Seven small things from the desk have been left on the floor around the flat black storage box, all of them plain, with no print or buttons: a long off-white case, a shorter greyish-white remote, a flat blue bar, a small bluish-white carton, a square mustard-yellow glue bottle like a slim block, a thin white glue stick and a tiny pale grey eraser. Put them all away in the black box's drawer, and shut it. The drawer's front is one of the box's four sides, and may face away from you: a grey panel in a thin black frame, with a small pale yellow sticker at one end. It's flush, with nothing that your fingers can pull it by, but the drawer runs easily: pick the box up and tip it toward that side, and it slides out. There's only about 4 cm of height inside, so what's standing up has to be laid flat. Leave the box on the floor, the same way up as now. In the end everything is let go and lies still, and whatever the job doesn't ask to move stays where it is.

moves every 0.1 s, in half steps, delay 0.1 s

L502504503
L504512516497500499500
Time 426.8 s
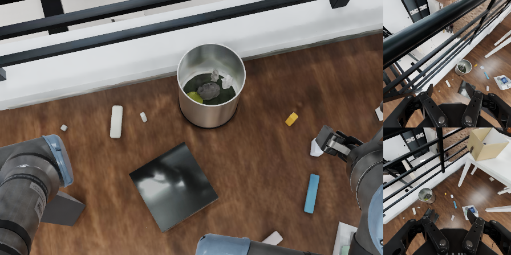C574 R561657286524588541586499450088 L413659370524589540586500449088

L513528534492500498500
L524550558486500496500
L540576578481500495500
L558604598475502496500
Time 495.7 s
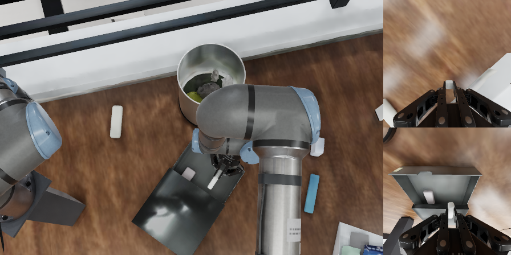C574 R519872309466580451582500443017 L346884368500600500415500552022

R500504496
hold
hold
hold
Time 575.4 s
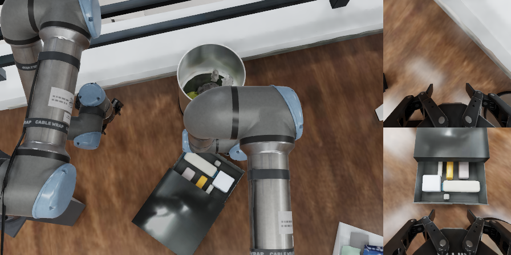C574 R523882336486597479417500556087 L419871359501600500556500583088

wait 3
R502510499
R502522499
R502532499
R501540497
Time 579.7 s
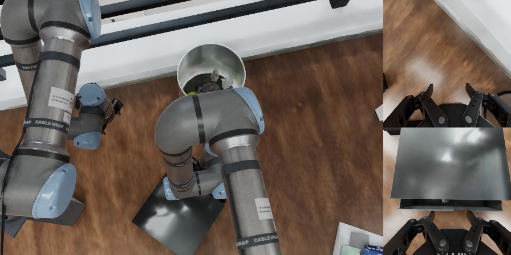C574 R504894308486597479417500556087 L419871359501600500556500583088

R479504464
R481504467
R486504471
R488502475
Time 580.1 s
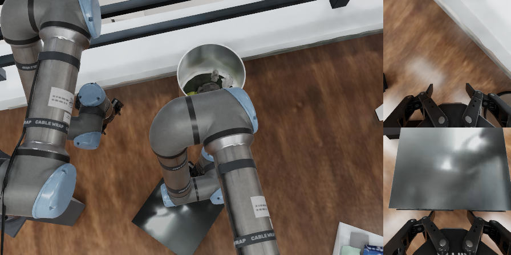C574 R501894304486597479417500556087 L419871359501600500556500583088

R491502480
R493502483
R502502496
R508502507
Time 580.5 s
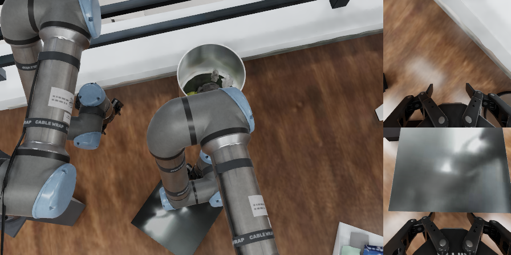C574 R500894302486597479417500556087 L419871359501600500556500583088

R515498514
R519492521
R517482525
R515474522
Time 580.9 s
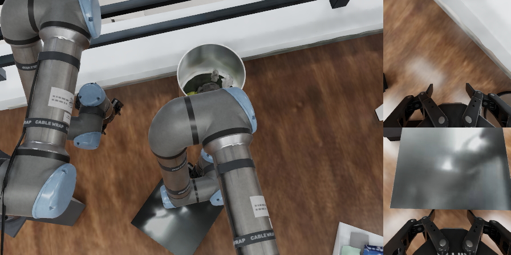C574 R501894303485597479417500556087 L419871359501600500556500583088

R512468516
R510464513
R508462509
R508460509
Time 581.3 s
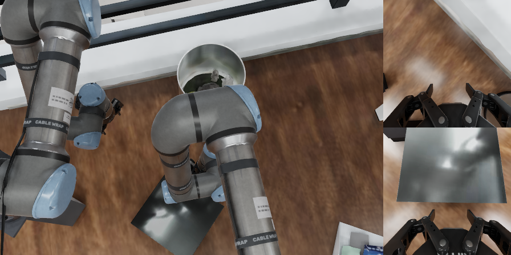C574 R503890306485597479417500556087 L419871359501600500556500583088

R508460509
R508460507
R506468506
R504478502
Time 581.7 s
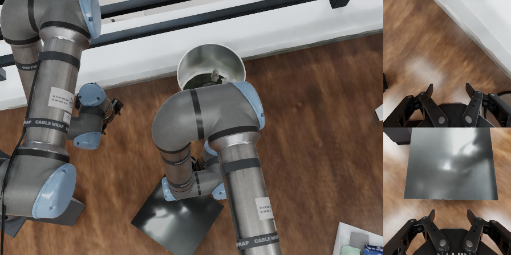C574 R504885307485597479417500556087 L419871359501600500556500583088

R503488501
R503494501
hold
hold
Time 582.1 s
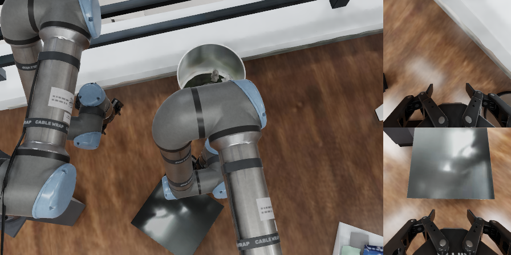C574 R504883307485597479417500556087 L419871359501600500556500583088

hold
hold
hold
hold
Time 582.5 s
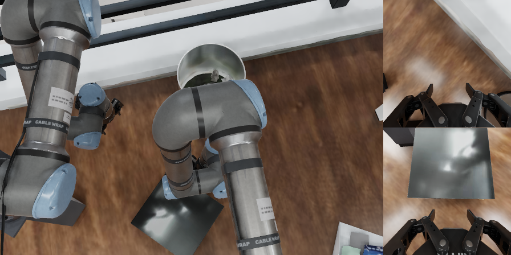C574 R504883307486597479417500556087 L419871359501600500556500583088

hold
hold
hold
hold
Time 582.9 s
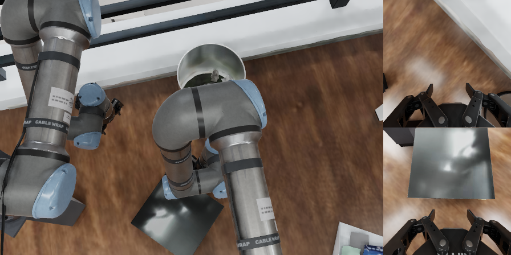C574 R504883307486597479417500556087 L419871359501600500556500583088

hold
hold
hold
hold
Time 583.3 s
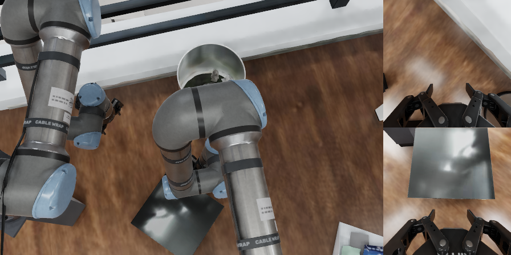C574 R504883307486597479417500556087 L419871359501600500556500583088

done
